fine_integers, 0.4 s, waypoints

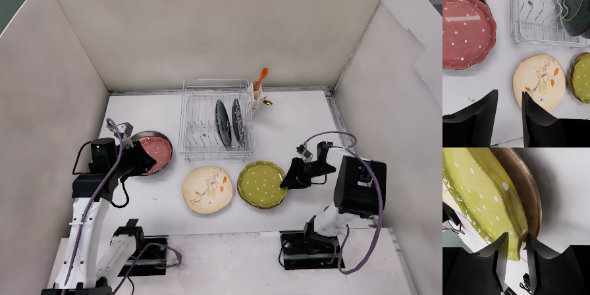R 213 -246 49, 12 66 -75, -15 -73 -67, 23. L 236 242 234, 73 -31 -61, -7 -92 39, 29. Camera -163 12 968, 52 -1 -86, -3 -100 -1
21272,-24558,4896,-24028,2330,-775,2298,23572,24229,23381,25086,1387,11097,2871

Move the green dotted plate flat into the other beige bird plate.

21174,-27571,8357,-24634,1725,-1224,2193,24403,25800,20364,23961,8332,9889,2781
